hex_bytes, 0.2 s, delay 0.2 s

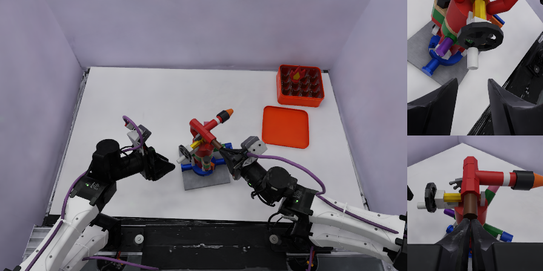R 63 712 369, -65 0 76, 76 -1 65, 0. L -105 766 358, 81 30 50, 58 -49 -65, 36. Camera 965, 0 86 51, 100 0 0

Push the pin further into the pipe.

806802803800800800FFF800800800800800800964
